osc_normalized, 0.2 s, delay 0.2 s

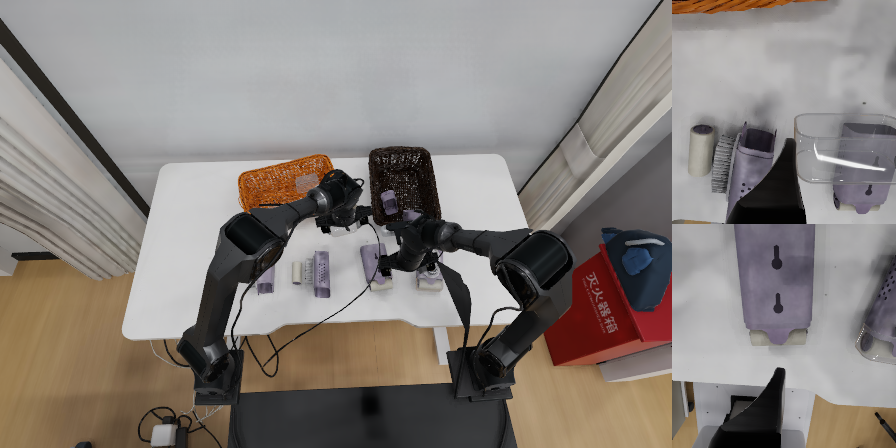R 225 -141 118, 3 0 -100, 11 -99 1, 83. L 349 11 137, 14 -3 -99, 21 -98 6, 72. Camera -148 47 1014, 50 -2 -87, -1 -100 1

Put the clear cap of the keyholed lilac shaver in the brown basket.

[-0.004, 0.066, -0.018, 0.006, 0.017, 0.007, -0.66, 0.134, 0.087, 0.017, -0.020, -0.018, 0.022, 0.36]
